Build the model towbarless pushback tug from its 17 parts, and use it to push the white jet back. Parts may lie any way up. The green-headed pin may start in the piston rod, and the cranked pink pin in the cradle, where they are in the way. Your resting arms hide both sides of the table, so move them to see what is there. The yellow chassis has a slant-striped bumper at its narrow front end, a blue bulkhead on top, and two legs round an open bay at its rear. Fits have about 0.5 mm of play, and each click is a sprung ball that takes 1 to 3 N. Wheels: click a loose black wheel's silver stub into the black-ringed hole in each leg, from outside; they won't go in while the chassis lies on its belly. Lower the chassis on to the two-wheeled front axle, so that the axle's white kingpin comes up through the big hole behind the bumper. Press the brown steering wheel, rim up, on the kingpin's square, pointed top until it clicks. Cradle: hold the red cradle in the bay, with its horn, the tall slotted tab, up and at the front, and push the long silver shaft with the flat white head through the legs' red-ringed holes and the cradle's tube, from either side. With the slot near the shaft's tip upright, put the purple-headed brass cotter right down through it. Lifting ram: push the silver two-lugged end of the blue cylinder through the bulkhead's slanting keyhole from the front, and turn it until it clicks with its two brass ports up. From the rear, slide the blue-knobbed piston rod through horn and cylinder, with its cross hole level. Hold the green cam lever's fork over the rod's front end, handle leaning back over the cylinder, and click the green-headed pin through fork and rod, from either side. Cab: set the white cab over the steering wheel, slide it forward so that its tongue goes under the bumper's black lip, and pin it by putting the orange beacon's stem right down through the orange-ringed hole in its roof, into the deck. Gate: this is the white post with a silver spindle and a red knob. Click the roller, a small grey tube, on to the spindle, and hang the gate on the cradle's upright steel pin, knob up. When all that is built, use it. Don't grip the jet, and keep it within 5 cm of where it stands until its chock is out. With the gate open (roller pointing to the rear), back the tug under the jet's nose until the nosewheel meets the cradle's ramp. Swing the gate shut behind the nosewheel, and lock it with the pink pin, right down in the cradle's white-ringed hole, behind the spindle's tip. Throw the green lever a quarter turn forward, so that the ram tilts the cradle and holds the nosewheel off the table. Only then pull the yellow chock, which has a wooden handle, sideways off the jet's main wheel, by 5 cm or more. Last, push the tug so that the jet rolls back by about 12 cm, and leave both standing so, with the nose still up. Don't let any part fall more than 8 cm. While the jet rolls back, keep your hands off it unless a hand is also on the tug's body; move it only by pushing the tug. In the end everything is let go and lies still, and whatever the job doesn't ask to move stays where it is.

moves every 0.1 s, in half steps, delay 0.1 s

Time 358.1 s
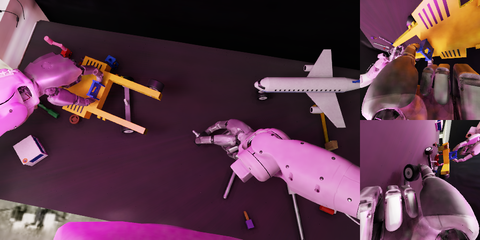C572 R512686296413549495458421455043e595601235 L448663323533594504518489598042e377586243

R444474495479534542490e498530488 L574540508477454508490
R451478500478536540490 L572546508479458508490
R462486502478538536490 L549538504487474504490
R468492503475538535490 L527524502494488501490
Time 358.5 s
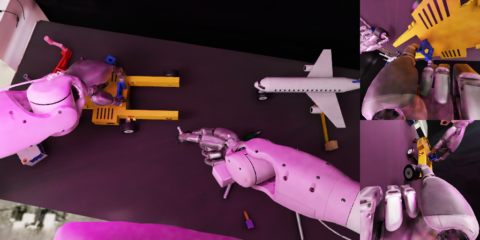C572 R502681295403521515476405479043e594609231 L462672325528596499489504599042e385589252

R476502504475540533490 L508512501498494500490
R481510505475542531490 L502504500
R489522508476536524490
R494530511479528520490
